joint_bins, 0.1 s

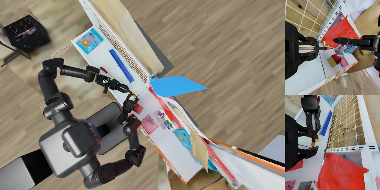R joints -33 -21 46 -124 -95 50 -72, 421 80 177, 62 43 -66, 44 -88 -16, 35. L joints -1 79 -39 -116 8 -14 -3, 402 159 111, 55 -74 -38, -74 -22 -64, 16. Camera 418 -52 1194, 6 10 -99, 84 -55 0

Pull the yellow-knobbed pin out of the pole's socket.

125 127 131 129 127 124 129 92 128 129 128 126 127 130 129 0
